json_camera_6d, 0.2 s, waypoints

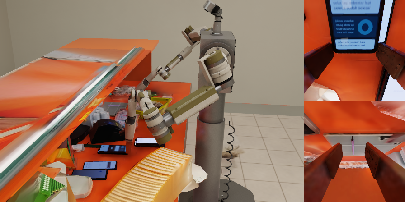R -150 -21 2408, -66 67 34, -12 34 -93, 39. L -121 247 1788, -9 93 34, 4 -34 94, 76. Camera 884, 0 -94 -34
{"right": {"position": [-0.150, -0.021, 2.408], "rotation": [0.742, 0.655, 0.144, -0.123, 0.345, -0.931], "gripper": 0.039}, "left": {"position": [-0.121, 0.247, 1.788], "rotation": [-0.995, -0.095, 0.003, 0.036, -0.342, 0.939], "gripper": 0.076}}

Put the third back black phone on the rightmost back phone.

{"right": {"position": [-0.150, -0.021, 2.408], "rotation": [0.742, 0.654, 0.145, -0.123, 0.345, -0.931], "gripper": 0.039}, "left": {"position": [-0.126, 0.240, 1.809], "rotation": [-0.995, -0.096, 0.019, 0.051, -0.350, 0.935], "gripper": 0.035}}
